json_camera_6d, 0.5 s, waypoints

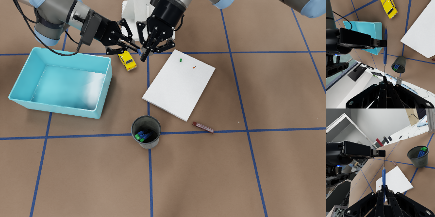R -93 -206 718, 83 37 42, -52 78 34, 9. L -57 -152 622, -51 80 33, 84 36 42, 0. Camera 802, 5 -41 -91
{"right": {"position": [-0.093, -0.206, 0.718], "rotation": [0.205, 0.500, -0.841, -0.519, 0.784, 0.340], "gripper": 0.009}, "left": {"position": [-0.057, -0.152, 0.622], "rotation": [-0.213, -0.484, 0.849, 0.836, 0.359, 0.415], "gripper": 0.000}}

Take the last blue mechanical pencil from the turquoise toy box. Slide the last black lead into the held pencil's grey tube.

{"right": {"position": [-0.092, -0.207, 0.718], "rotation": [0.211, 0.505, -0.837, -0.529, 0.779, 0.337], "gripper": 0.000}, "left": {"position": [-0.063, -0.167, 0.647], "rotation": [-0.214, -0.486, 0.847, 0.835, 0.358, 0.417], "gripper": 0.000}}
